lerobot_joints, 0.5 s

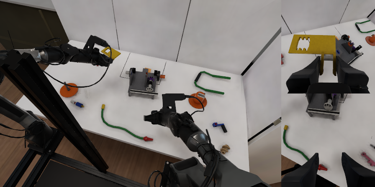R joints 35 56 -21 -2 22 16, 194 -175 147, 48 33 -82, 38 -91 -14, 49. L joints -18 86 -51 -58 14 57, 385 130 215, 65 -46 -61, -46 -87 16, 32. Camera -159 -195 799, 55 16 -82, 29 -96 0
{"right_j1.pos": 34.6, "right_j2.pos": 55.9, "right_j3.pos": -20.9, "right_j4.pos": -2.2, "right_j5.pos": 22.4, "right_j6.pos": 15.9, "right_grip.pos": 49, "left_j1.pos": -18.4, "left_j2.pos": 85.5, "left_j3.pos": -51.3, "left_j4.pos": -58.2, "left_j5.pos": 13.7, "left_j6.pos": 57.0, "left_grip.pos": 32}

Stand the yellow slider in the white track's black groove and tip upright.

{"right_j1.pos": 34.6, "right_j2.pos": 55.9, "right_j3.pos": -20.9, "right_j4.pos": -2.2, "right_j5.pos": 22.4, "right_j6.pos": 15.9, "right_grip.pos": 50, "left_j1.pos": -24.2, "left_j2.pos": 87.0, "left_j3.pos": -55.2, "left_j4.pos": -40.5, "left_j5.pos": 22.8, "left_j6.pos": 57.1, "left_grip.pos": 0}
